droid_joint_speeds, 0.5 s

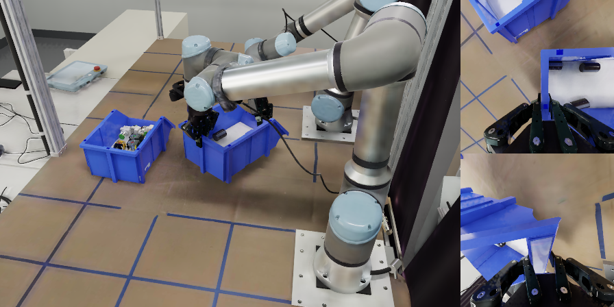R joints 74 -103 141 -99 -53 -2, 268 -142 116, -22 68 -69, -46 -70 -54, 42. L joints -106 -93 -108 -69 90 18, 435 109 196, 0 0 -100, -56 -83 0, 17. Camera 177 1078 901, 14 -79 -60, -98 -17 0

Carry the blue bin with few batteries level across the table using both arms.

[0.19, 0.09, -0.02, -0.21, 0.08, 0.22, 0.98, 0.13, 0.04, -0.04, 0.00, 0.00, 0.13, 1.00]
